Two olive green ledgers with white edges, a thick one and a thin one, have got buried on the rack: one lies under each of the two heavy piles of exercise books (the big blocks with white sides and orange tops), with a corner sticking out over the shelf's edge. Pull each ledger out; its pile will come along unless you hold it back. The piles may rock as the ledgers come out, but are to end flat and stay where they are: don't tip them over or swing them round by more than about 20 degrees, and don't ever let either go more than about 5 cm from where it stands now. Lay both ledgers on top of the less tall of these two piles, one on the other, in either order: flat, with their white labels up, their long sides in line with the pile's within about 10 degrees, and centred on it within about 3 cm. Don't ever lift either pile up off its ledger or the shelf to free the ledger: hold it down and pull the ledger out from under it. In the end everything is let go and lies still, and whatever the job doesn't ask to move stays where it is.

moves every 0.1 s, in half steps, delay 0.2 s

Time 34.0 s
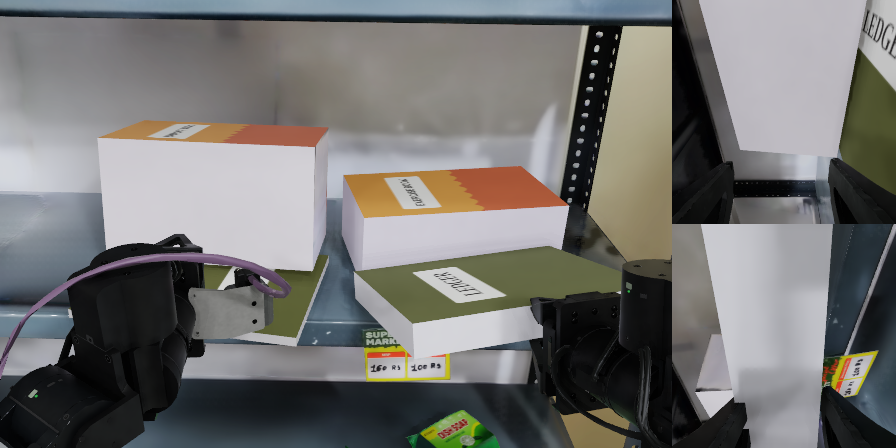C524 R550589391478525594507597476034 L458580402493497600499600502048

R501218514608506529490 L494566503492518499500
R496226550612510529490 L507566507496520498500
R491228586612512531490 L513554509498518496500
R484228623614516532490 L513544509502516496500
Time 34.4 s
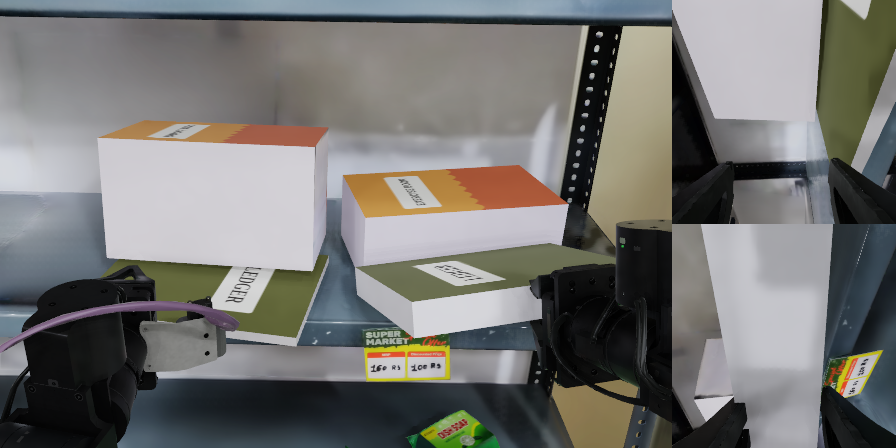C524 R550586393479531593508595470034 L448590400491501600497600498048

R476234669612518531490 L507534509508512495500
R471240702610520531490 L501530508510508495500
R464256738606522531490 L499528508510508495500
R460284762596524528490 L503506506512506495500
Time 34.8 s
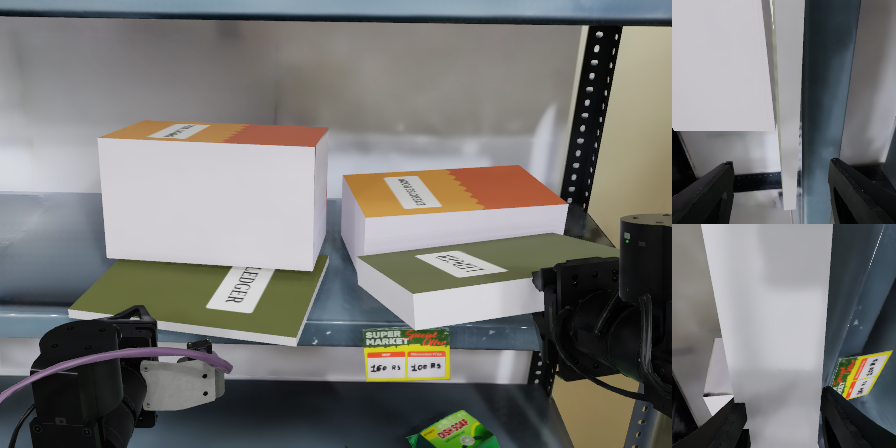C524 R551582393479526594507596474034 L448602401495506600497600494048

R456314781584524527490 L506488504512506497500
R456340787576524524490 L508474503512506497500
R456354781572524524490 L504474502510504497500
R459366753572522522490 L504478502508504497500
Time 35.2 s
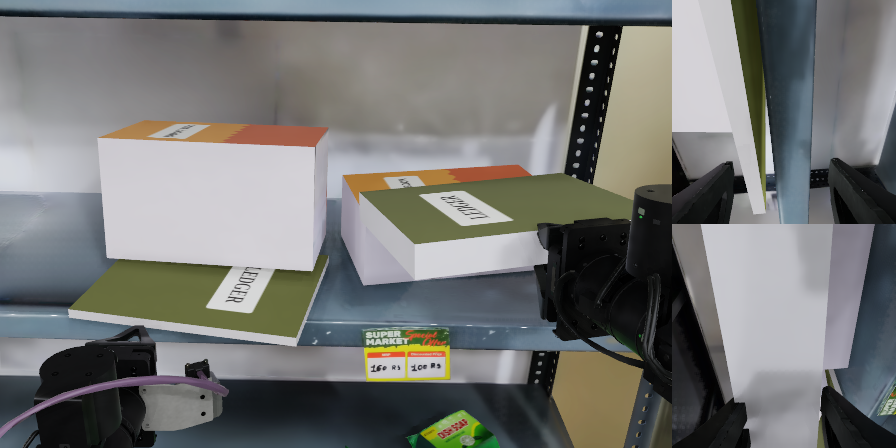C524 R550571398481513597504599488034 L448607401496505600497600495048

R468380708573520520490 L502480502508502497500
R481390649571518520490 L500482502506502497500
R494400590569514518490 L500486502
R505422537557510515490 L500492502
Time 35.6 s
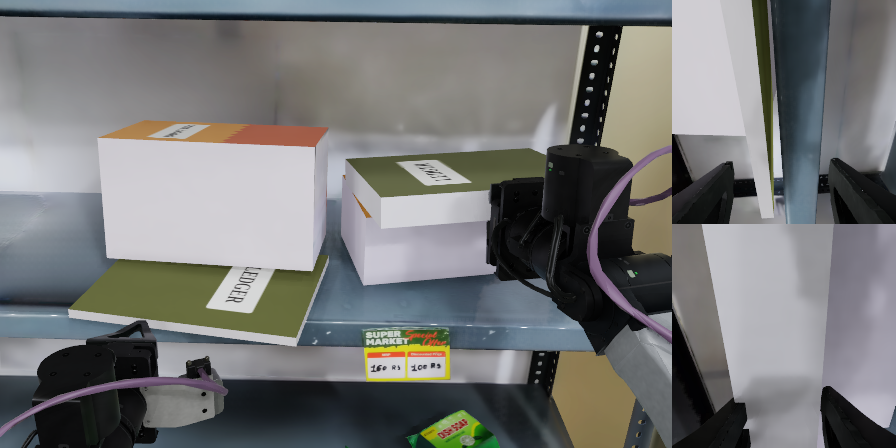C524 R544572427486511598502599489034 L449605402498503600498600497048

R512440499545506512490 L502494502
R513458489533506509490
R511482487522504506490
R511504491512504503490 L500496498
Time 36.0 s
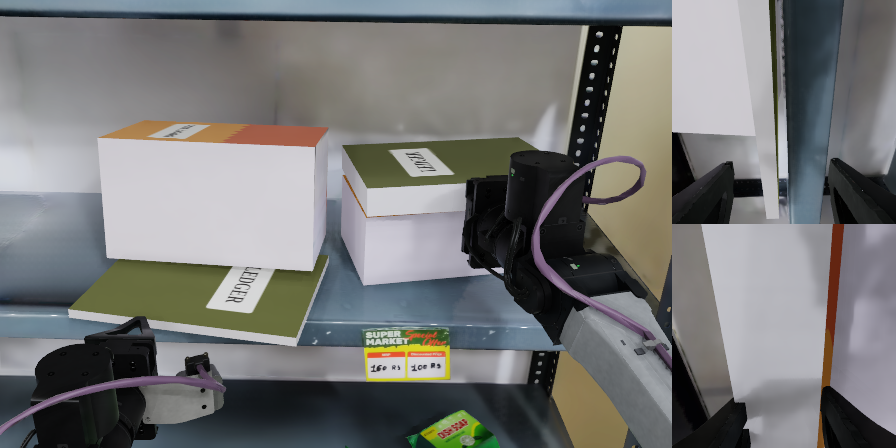C524 R542575438489505599501600495034 L448604402499501600499600499048

R511526493502504500490
R510546495494504498490
R508564497486504495490
R508562499484504495540
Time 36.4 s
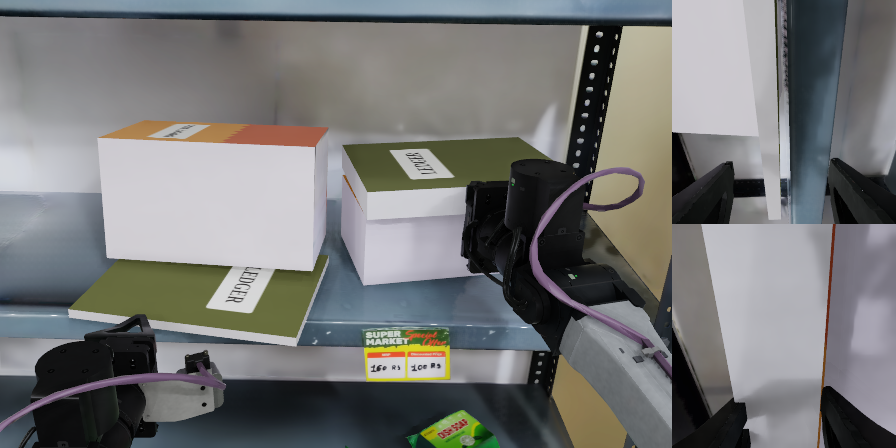C524 R542576438489503599500600497034 L448604402499501600499600499048

R508560501484504495540
R508560501484504495540
R503586510475502492519
R499590516473502492513
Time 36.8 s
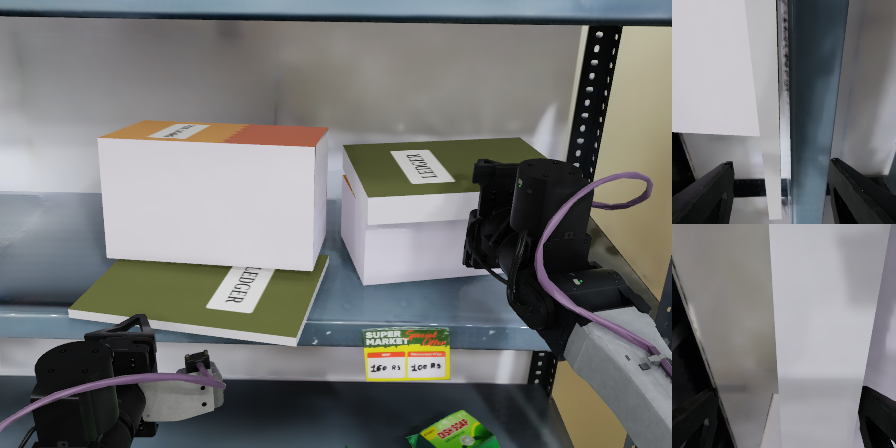C524 R543573436490497599499600503073 L448604402499501600499600499048

R498598518471502492506
R498602520469502491500
R496600520469500491500
R494592520471500492500
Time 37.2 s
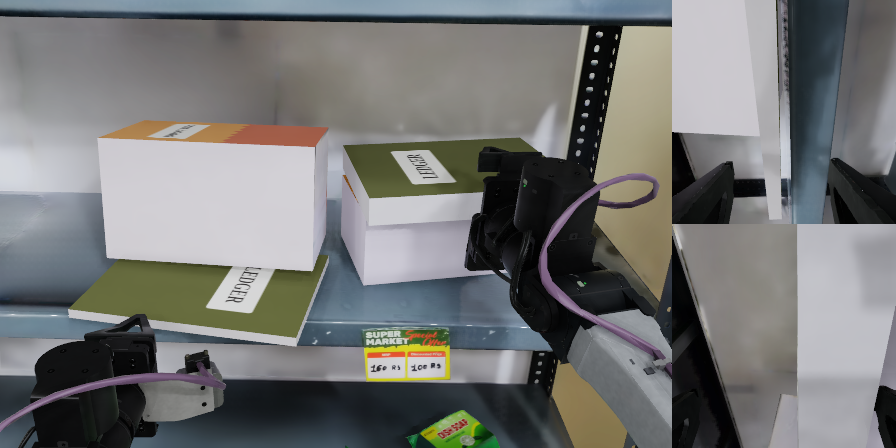C524 R544572435491495599498600505088 L448604402499501600499600499048

R497570490476498494500
R502548458482498495500
R498522428491498493500
R494494407499496490500
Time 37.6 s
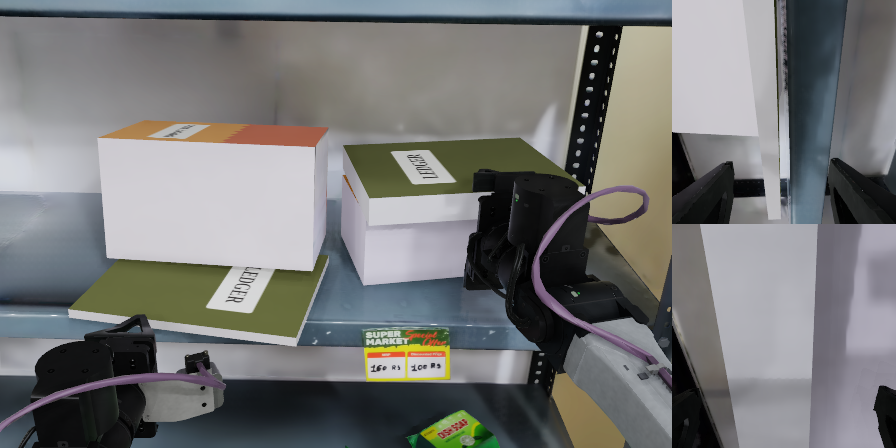C524 R544580436491503600501600497088 L448604402499501600499600499048

R464488429505492468483
R439502461503490446483
R415518489502490428475
R412516495505492420484
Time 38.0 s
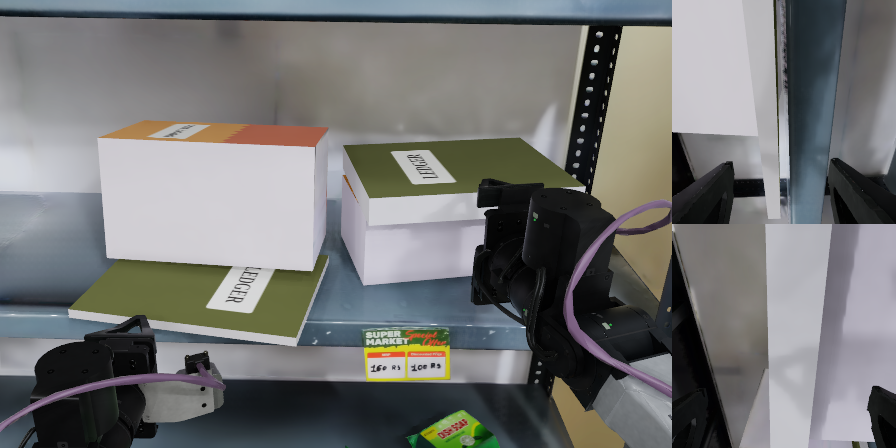C524 R541575422487498599507600503077 L448604402499501600499600499048

R414504495513494419476
R418486491519494419484
R423464484527494422476
R423460484530494424484
